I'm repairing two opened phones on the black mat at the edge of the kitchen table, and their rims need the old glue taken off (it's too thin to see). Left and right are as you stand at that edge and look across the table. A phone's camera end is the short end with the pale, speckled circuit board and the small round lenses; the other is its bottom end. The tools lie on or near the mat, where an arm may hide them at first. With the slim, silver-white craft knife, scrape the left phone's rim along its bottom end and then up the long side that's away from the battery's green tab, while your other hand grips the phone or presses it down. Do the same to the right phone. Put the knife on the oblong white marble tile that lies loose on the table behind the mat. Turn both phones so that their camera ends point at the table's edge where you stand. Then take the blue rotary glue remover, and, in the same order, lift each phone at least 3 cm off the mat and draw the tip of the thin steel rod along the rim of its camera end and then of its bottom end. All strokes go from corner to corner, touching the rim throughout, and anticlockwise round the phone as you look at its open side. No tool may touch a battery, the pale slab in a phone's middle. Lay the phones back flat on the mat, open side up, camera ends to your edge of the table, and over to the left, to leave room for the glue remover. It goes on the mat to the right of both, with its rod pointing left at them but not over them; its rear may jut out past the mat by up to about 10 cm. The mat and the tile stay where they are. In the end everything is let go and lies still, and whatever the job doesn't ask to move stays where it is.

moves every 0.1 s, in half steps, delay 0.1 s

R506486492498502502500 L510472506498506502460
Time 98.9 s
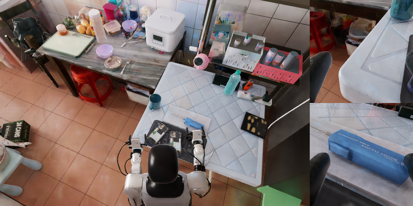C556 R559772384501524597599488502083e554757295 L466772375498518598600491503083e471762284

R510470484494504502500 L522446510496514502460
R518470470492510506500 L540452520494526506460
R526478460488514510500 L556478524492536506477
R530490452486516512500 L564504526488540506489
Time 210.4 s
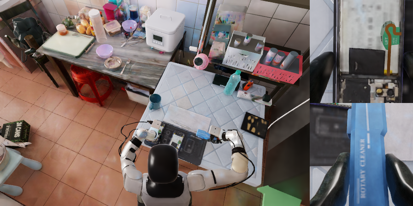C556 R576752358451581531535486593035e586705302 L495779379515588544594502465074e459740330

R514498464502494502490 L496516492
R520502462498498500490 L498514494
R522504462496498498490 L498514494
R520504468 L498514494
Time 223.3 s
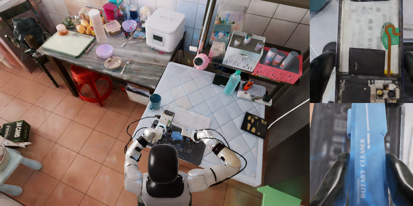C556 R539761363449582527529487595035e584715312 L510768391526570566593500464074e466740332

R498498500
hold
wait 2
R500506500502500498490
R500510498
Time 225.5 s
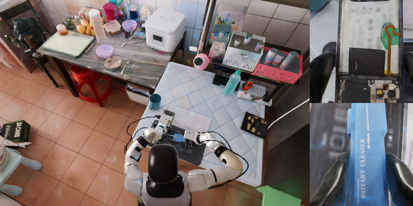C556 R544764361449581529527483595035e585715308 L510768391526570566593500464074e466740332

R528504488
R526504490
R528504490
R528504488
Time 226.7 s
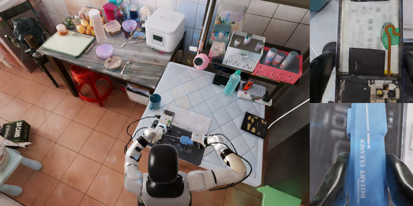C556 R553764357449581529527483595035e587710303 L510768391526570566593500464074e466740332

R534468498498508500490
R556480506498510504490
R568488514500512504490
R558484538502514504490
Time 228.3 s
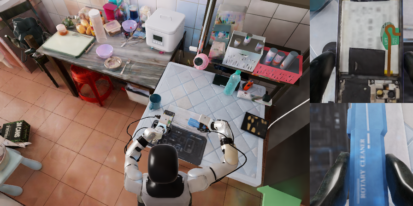C556 R564754380453579539545484588035e582716316 L510768391526570566593500464074e466740332

R500500516498506500490
R502502510
R504502504
R504502500
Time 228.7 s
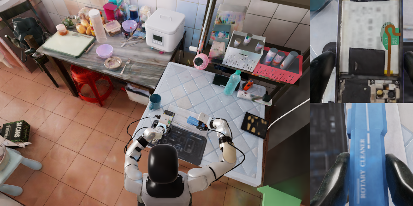C556 R563754382453579540547484587035e580716318 L510768391526570566593500464074e466740332

hold
hold
hold
R504508502
R504518502498502498490
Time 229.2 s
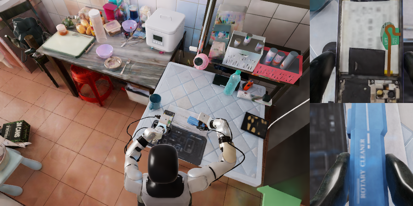C556 R564755382454579540547484587035e580717318 L510768391526570566593500464074e466740332

R504518504
R504514504
R504514502
R502512502
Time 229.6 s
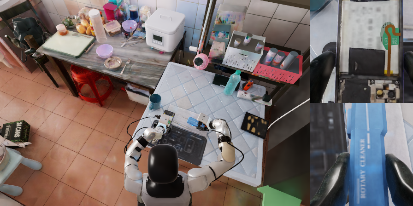C556 R564757383454580539548485587035e580718319 L510768391526570566593500464074e466740332

R502508502
R502506500
R500504502
R498502504
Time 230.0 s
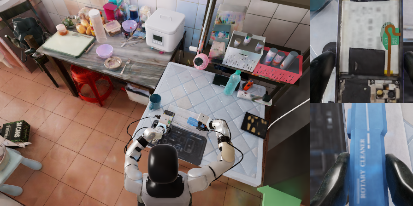C556 R564758383454580539548485587035e579718319 L510768391526570566593500464074e466740332

R494504506
R490502506
R486502506
R482502508
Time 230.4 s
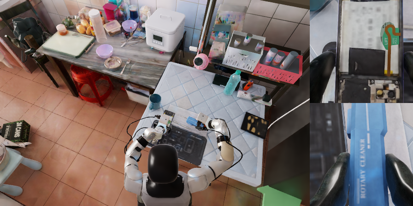C556 R562758384454579540548485586035e579718320 L510768391526570566593500464074e466740332

R476504508
R476504508
R478504508
R478504508
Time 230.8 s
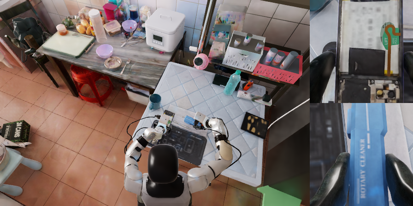C556 R558758386454579540548485586035e577719322 L510768391526570566593500464074e466740332

R478504508
R476502508
R476502510
R476504510
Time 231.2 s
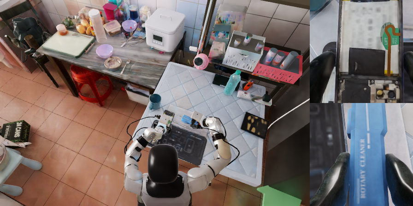C556 R554758388454579540548485586035e576719324 L510768391526570566593500464074e466740332

R478504510
R480502510
R482502506
R486504502
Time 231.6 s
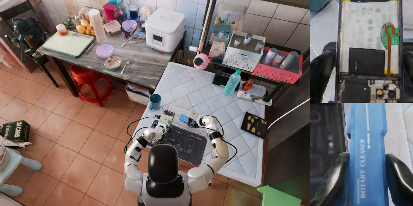C556 R550759389454579540548485586035e574720325 L510768391526570566593500464074e466740332

R492504500
R494504500
R494486496
R494468492
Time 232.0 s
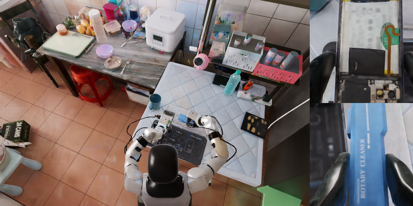C556 R550758389455580540548484586035e574719325 L510768391526570566593500464074e466740332

R494472492
R490484496
R492492500
R494492500
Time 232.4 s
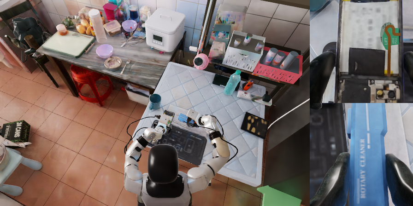C556 R550756388456581539548484586035e575718325 L510768391526570567593500464074e466740332

R494492500
R494494502
R498496502
hold
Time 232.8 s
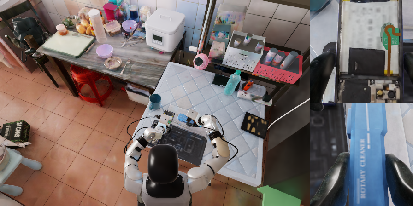C556 R549755388455580539548484586035e576718324 L510768391526570567593500464074e466740332

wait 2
R514508476498496506490 L504506486496500502490
R528518452496494510490 L510514472492500504490
R532522438494492510490 L512518462490500504490
R524518436496490512490 L514518458490500504490
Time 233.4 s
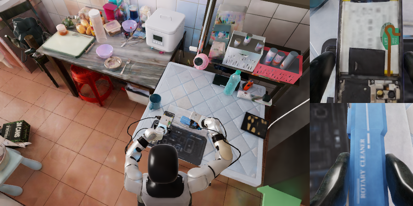C556 R554758382452580537548489587035e579718319 L511769388524572565593501464074e467741331

R526518436496490514490 L514518458490500504490
R526518438496490514490 L512518460490500504490
R526516438496490514490 L516518458490500502490
R530518436496492514490 L516518456490500504490
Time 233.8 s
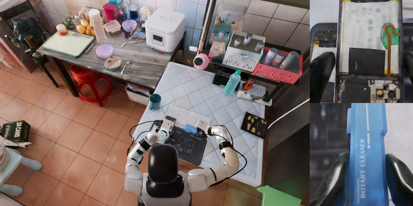C556 R560763370445577532544495589035e584718311 L513772381522576561594501465074e469744329

R532520436496492514490 L516518458490500504490
R534518438496494514490 L514518458490500504490
R538520438496494512490 L514520456488500504490
R538520438496494510490 L514520456488502504490
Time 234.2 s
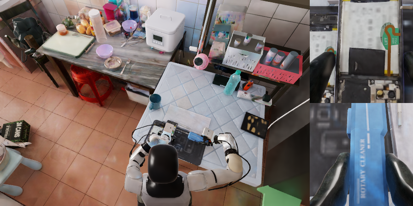C556 R566767359438574526540502591035e586719304 L515775375519580557594501466074e471747327

R536524444496494510490 L510520466492502504490
R532528450496496508490 L508522476494502502490
R528528458496498506490 L508522480
R520522468496500504490 L506516486
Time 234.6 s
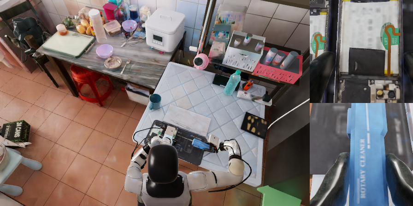C556 R571771351433570523537505593035e586721301 L517778370518582554594501466074e472749325

R512524480 L504516490
R506528486 L504516492
R506530486494500500490 L504516492
R508530484492500498490 L502516492
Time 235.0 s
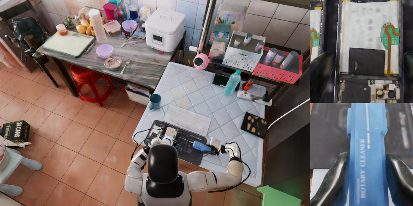C556 R572774350431569524537504593035e585724301 L517779370519582554594501466074e472750325

R508530484492500496490 L500516492
R506530484494500496490 L500516492
R506524484494500498490 L500514494
R506522484494500498490 L500516494
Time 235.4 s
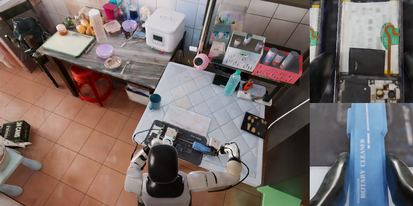C556 R572777350432569524537505593035e584727302 L517780370519582554594501466074e472750324

R506524486494500498490 L500518494
R504522484494500498490 L500516494
R506518484492500498490 L500514492
R506514484492500498490 L500512492
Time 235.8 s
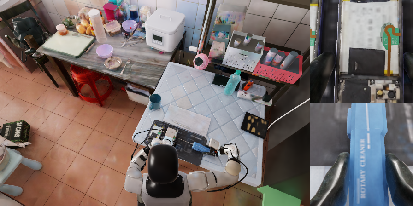C556 R572778350431569524537504593035e584728303 L517781370519582554594501466074e472750324

R506512484492500498490 L500510492
R504512482494500498490 L500508494
R504512484494500498490 L500508494
R502508488 L500506494
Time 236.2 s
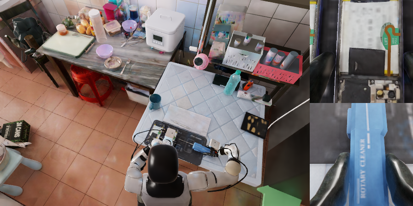C556 R572779349432570523537506593035e584728303 L517782370519582554594501466074e472750324

R502504494 L500506496
R502502496
R502504496
R502504496
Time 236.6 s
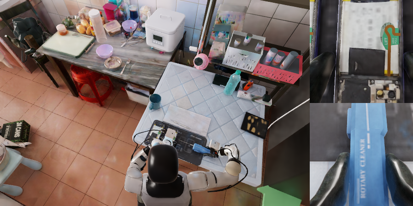C556 R572779348432570522537506593035e584728303 L517782369519582554594501466074e472750324

hold
hold
hold
R500502498498500500540 L500502498500500502514
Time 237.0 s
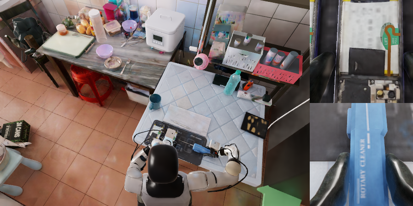C556 R572779348432570523537506593035e584728303 L517782369519582554594501465074e472750324

R500502498498500500540 L500502498500500502509
R500500500498500500539 L500500498498500500507
R500500502500500500519
R498500502500500500506
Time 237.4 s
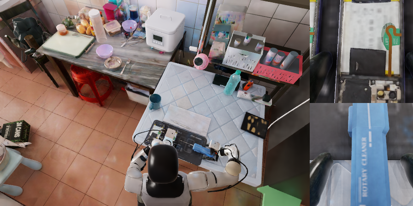C556 R573780348432570522537507593081e584728303 L517782369518582554594502466082e472750324

R498498502
R498498502
hold
hold
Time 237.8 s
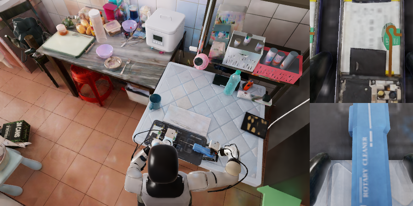C556 R572780348432570521537507593081e584728302 L517782369518582554594502466082e472750324

hold
R502478502 L502484500
R502460502 L502468500
R498444504 L502450504508500498500
